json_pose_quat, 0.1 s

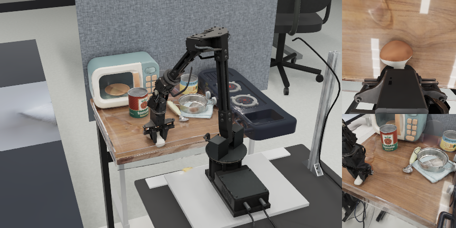R 228 113 19, 7 1 -100, 12 -99 -1, 18. Camera -828 419 729, 82 -27 -50, -31 -95 -1
{"arm": {"position": [0.228, 0.113, 0.019], "rotation": [0.005, -0.998, -0.060, -0.035], "gripper": 0.018}}

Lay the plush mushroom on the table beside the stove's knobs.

{"arm": {"position": [0.228, 0.112, 0.035], "rotation": [0.002, -0.998, -0.060, -0.029], "gripper": 0.000}}
